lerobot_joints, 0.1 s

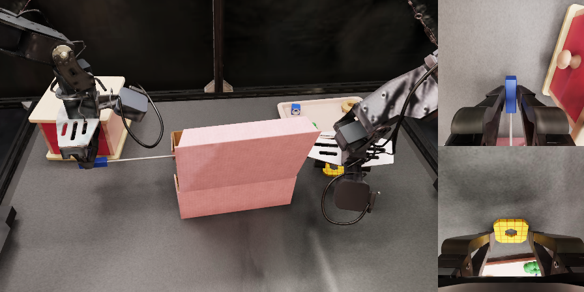R joints -14 8 45 -40 43 -61, 162 -214 13, 43 -9 -90, 21 98 0, 45. L joints 35 -7 42 2 56 30, 154 252 70, 0 0 -100, 100 8 0, 14. Camera -314 55 530, 73 -6 -69, -8 -100 0
{"right_j1.pos": -13.8, "right_j2.pos": 8.1, "right_j3.pos": 45.2, "right_j4.pos": -40.0, "right_j5.pos": 43.1, "right_j6.pos": -61.0, "right_grip.pos": 72, "left_j1.pos": 34.7, "left_j2.pos": -7.4, "left_j3.pos": 41.7, "left_j4.pos": 1.8, "left_j5.pos": 55.6, "left_j6.pos": 30.2, "left_grip.pos": 22}

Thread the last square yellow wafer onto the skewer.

{"right_j1.pos": -13.7, "right_j2.pos": 7.7, "right_j3.pos": 45.0, "right_j4.pos": -39.6, "right_j5.pos": 43.5, "right_j6.pos": -61.4, "right_grip.pos": 0, "left_j1.pos": 34.7, "left_j2.pos": -7.4, "left_j3.pos": 41.7, "left_j4.pos": 1.8, "left_j5.pos": 55.6, "left_j6.pos": 30.2, "left_grip.pos": 0}
